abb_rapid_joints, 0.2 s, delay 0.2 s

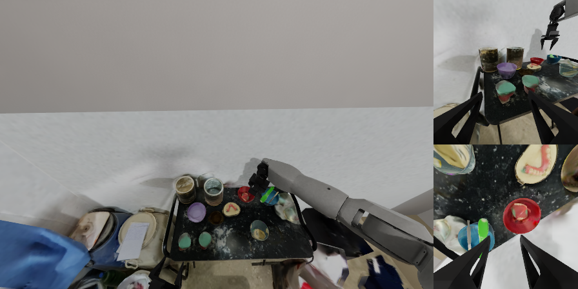R joints -45 -37 68 75 32 18 75, 593 -186 128, -7 5 -100, 61 79 0, 56. L joints -48 14 1 -99 12 -36 14, 258 248 107, 96 -28 -5, -28 -96 0, 84. Torso joints -88. Base. Camera 157 59 897, 74 0 -67, 0 -100 0
T_ROB_R: MoveAbsJ [-45.2,-37.1,68.2,74.7,32.4,17.6,74.7], vmax, fine, tool0;
T_ROB_R: g_MoveTo 55.7;
T_ROB_L: MoveAbsJ [-47.9,13.8,0.7,-98.8,11.8,-36.2,14.1], vmax, fine, tool0;
T_ROB_L: g_MoveTo 83.7;
Set_torso [-87.6];
Set_base [0.0,0.0,0.0];

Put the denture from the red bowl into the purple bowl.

T_ROB_R: MoveAbsJ [-45.3,-32.9,69.6,74.7,39.1,17.0,73.5], vmax, fine, tool0;
T_ROB_R: g_MoveTo 60.8;
T_ROB_L: g_MoveTo 85.2;
